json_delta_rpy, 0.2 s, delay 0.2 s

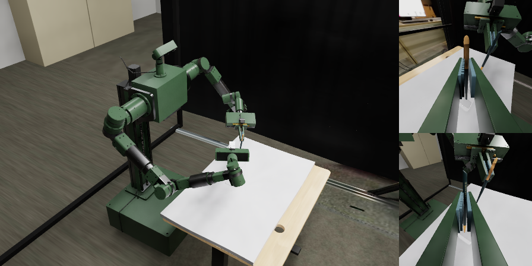R 551 -73 237, -41 83 -37, 89 45 2, 5. L 558 30 239, 49 -80 -36, -84 -54 5, 6. Base. Head 0 50. Camera 1131 -1346 1280, -43 71 -56, 86 52 0

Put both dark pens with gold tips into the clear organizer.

{"right": {"position": {"x": 0.7, "y": 2.3, "z": -1.6}, "rotation": {"roll": 0.2, "pitch": 0.6, "yaw": 0.0}, "grip": 0.00}, "left": {"position": {"x": 1.0, "y": -2.8, "z": -1.2}, "rotation": {"roll": 0.3, "pitch": -0.7, "yaw": -0.2}, "grip": 0.00}}
